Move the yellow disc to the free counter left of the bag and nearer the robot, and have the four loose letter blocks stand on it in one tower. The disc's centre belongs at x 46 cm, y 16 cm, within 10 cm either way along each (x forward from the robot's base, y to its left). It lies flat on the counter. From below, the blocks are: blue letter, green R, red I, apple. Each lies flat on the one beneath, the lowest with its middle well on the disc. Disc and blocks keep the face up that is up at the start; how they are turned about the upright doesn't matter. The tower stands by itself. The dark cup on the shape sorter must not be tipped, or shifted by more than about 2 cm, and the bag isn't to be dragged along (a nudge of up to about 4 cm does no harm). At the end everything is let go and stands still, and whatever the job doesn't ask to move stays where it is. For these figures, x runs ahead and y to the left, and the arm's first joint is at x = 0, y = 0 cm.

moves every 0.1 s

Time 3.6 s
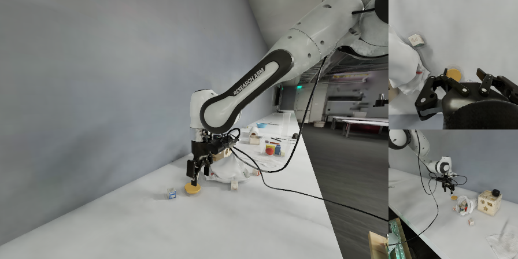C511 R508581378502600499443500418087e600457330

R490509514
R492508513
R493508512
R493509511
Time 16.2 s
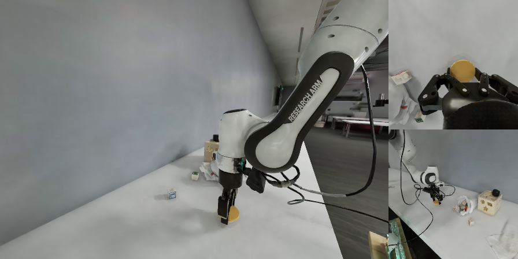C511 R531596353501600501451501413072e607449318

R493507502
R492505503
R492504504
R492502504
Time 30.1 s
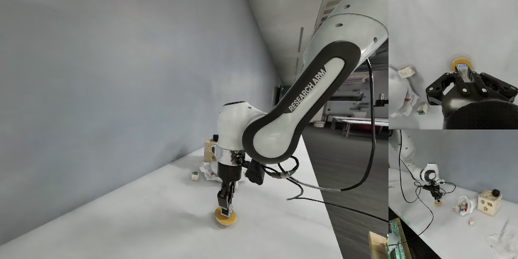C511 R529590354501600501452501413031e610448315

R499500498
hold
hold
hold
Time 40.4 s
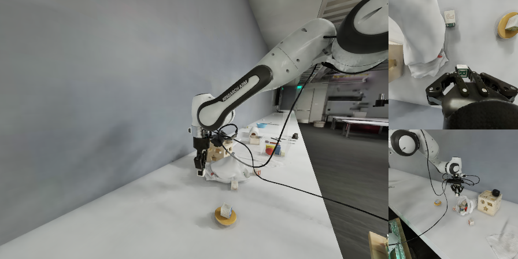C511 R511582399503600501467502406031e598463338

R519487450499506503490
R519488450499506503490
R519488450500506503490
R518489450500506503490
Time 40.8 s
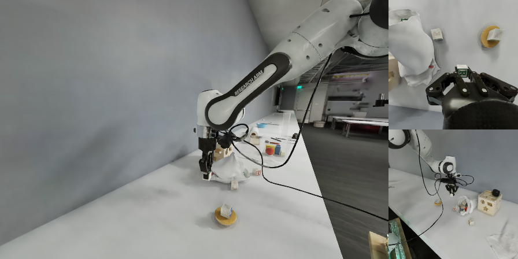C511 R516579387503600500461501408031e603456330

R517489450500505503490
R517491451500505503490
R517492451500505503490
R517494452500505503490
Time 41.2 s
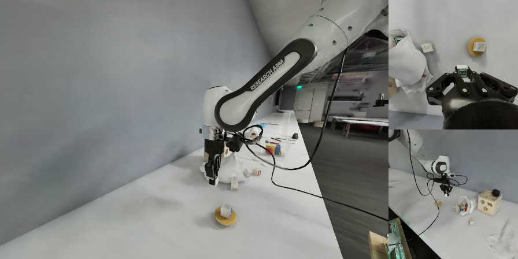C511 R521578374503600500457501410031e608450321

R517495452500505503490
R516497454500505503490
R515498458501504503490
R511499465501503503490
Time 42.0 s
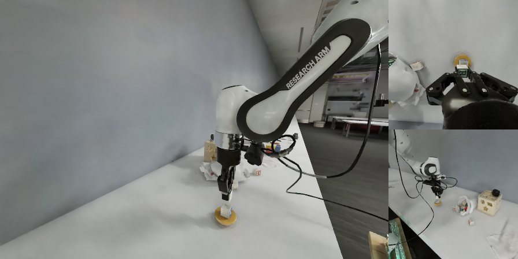C511 R530579356503600500453502412031e614445311

R499505487
R497505490
R495506492
R494505493
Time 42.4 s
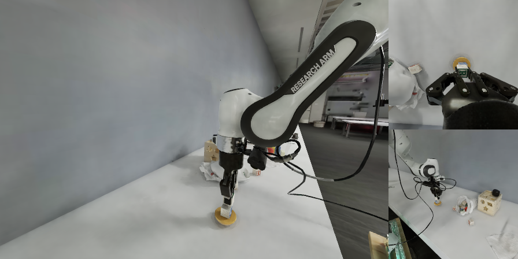C511 R531581354502600500452501412031e614445310

R493505494
R493505495
R492504495
R492504496
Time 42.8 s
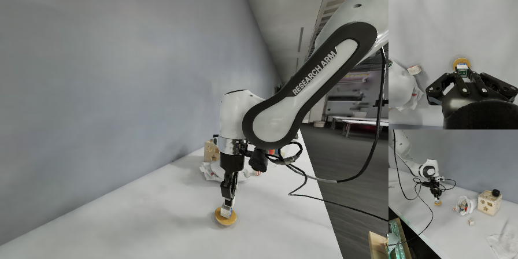C511 R532582354502600500452501412031e614445310

R491503496
R491503496
R491502496
R491502496
R493502497
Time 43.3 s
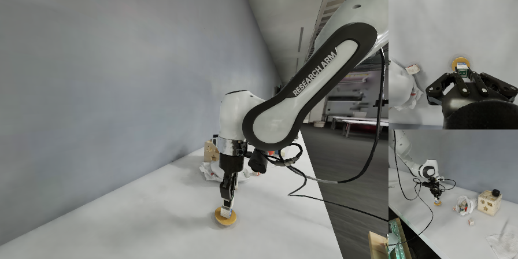C511 R530583353501600501452501412031e614445310

R495501498
R497501500
hold
hold
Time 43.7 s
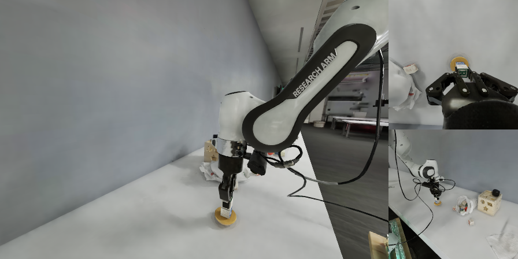C511 R529583353500600500453501412031e613446311

hold
hold
hold
hold
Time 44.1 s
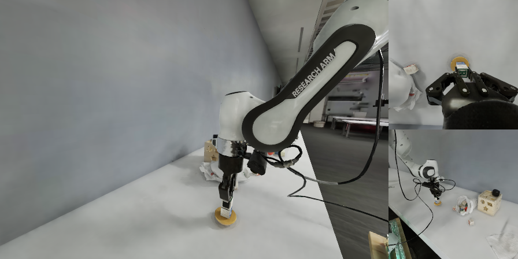C511 R529583353500600500452500412031e613446311

hold
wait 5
R501500500500500499520
R501501500500500499520
R501500500500500499520
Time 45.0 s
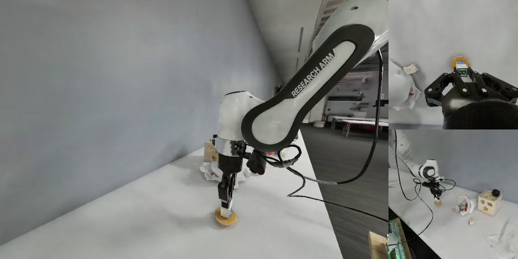C511 R529583353500600500452500412043e613446311

R501500500500500499512
R501491500
R501482500
R507472505
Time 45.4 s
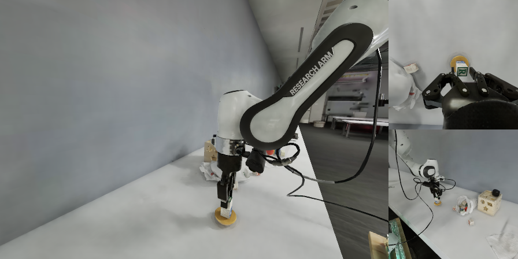C511 R529582353501600500452500412051e614446311

R513464509500499500500
R524464517501496500500
R532466523501494500500
R538472528501492500500
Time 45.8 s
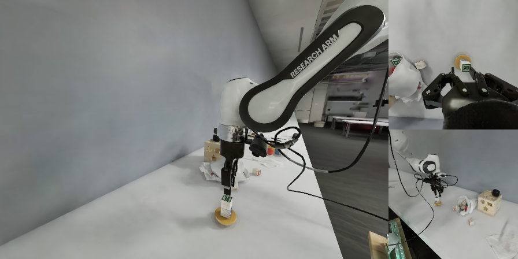C511 R532573359501600500455500410051e618444307

R541477529501491500500
R543482529501490500500
R543484528501489500500
R542486527500488501500
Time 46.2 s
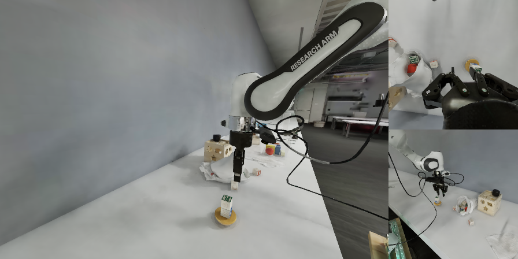C511 R543568369501600500465500406051e623443304

R541486527500487501500
R540487528500487501500
R539488528501486501500
R538489529501485500500
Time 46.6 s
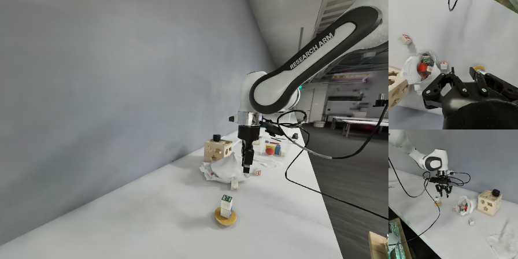C511 R553565379500600500478500402051e626442303

R537490530500485500500
R536491531500484500500
R535491534501484500500
R533492536501484500500
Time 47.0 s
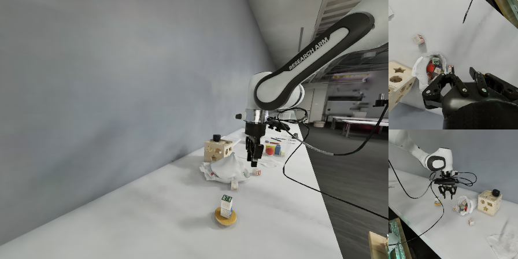C511 R562563388499600500493500400051e627442304

R532493538501484499500
R531496539501484499500
R529500541501483498500
R528504543500483498500
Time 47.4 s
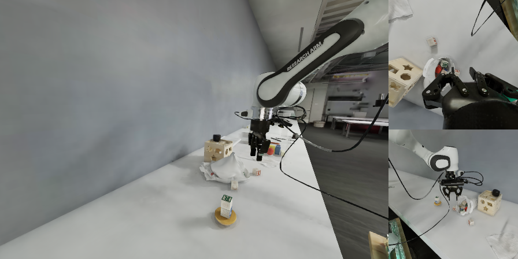C511 R571561399499600500509501400051e628442307

R528506544500484498500
R527510544500484498500
R527512545500485498500
R525516544500485498500
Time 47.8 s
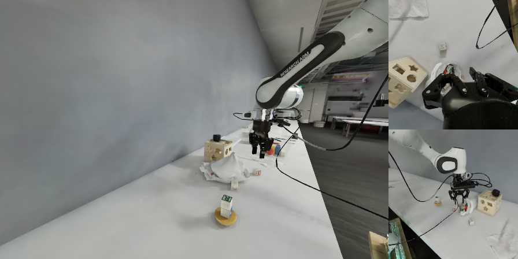C511 R578564410499600500524500403051e626444315

R524519544501486498500
R521524542501486499500
R519529541502487499500
R516533536502489499500
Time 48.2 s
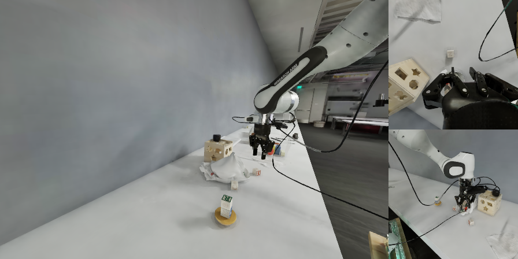C511 R585570421500600499536499407051e624447324

R512534530502491499500
R508531524502492500500
R505526519502494500500
R504521515502495500500
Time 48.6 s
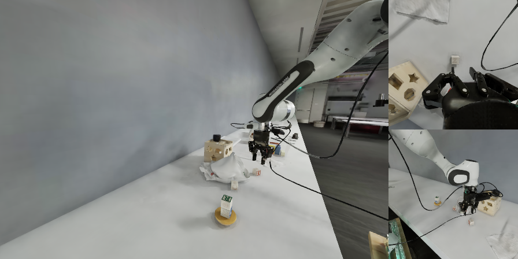C511 R588579426500600499543499410051e621450331

R502516512502497500500
R502513510502497500500
R502510509502498500500
R502509508502498501500
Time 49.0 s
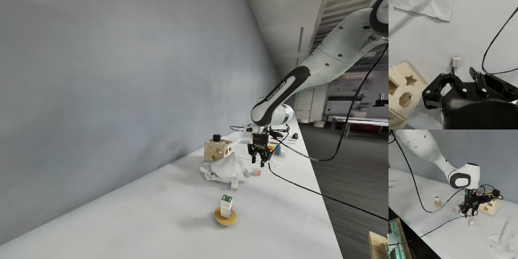C511 R588583427501600498546498411051e620452334

R502510507
R502510507
R501509506
R500506505
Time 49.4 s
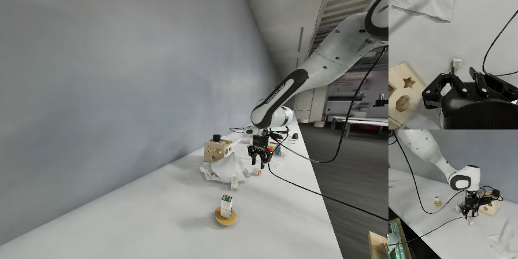C511 R588586427501600498546498411051e620453336

R500504505
R499501505
R499501505
R499500505
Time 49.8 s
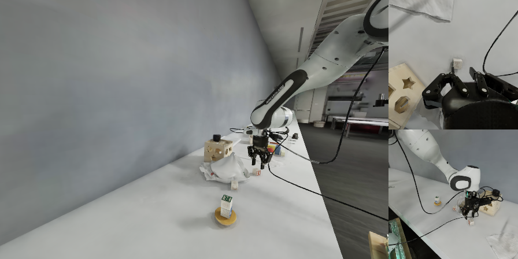C511 R588586428501600498546498411051e620453336

R499501505
R500501504
R501501502
R502501501
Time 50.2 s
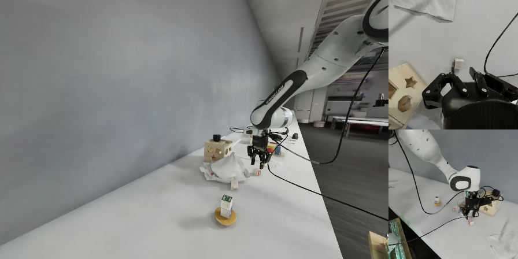C511 R588586429500600500547500411051e620453336

hold
hold
hold
hold
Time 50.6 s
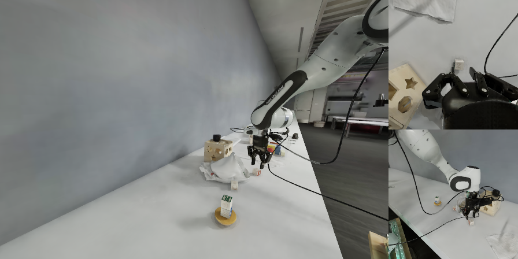C511 R588586429500600500546500411051e620454337

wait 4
R501508500500503499507
R502514502500506499507
R502518503500508499505
R502519504500509500500
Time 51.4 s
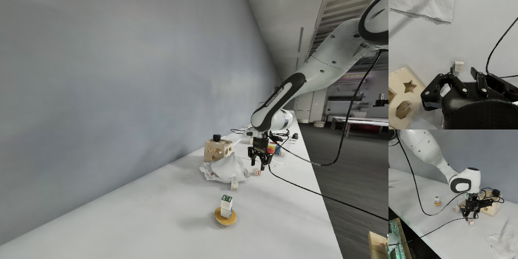C511 R589589429500600500543500410058e619455338

R501515504500507500500
R500512504501506500500
R499510503501504499500
R498509502500504499500
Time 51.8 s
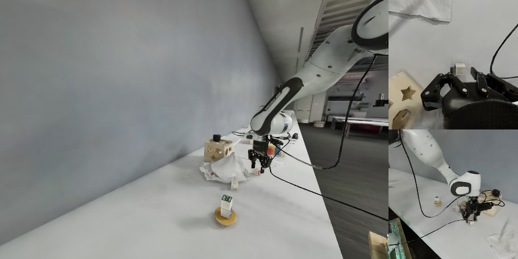C511 R590593430500600500540500408058e618456340

R498509502500503499500
R499508502
R499508503
R499505503
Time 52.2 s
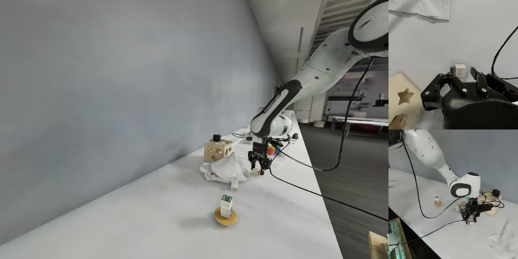C511 R590596430500600500540500408058e618457341

R499503502
R498501503
R498500503
R498500503
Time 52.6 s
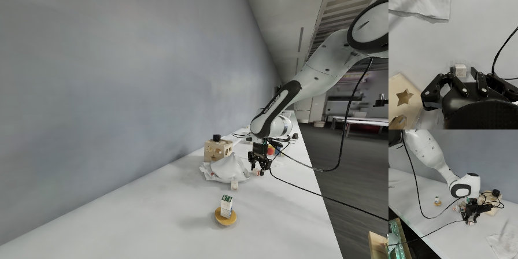C511 R590596430500600500540500408058e618457342

R498500503
R498500503
R499501502
R500501502
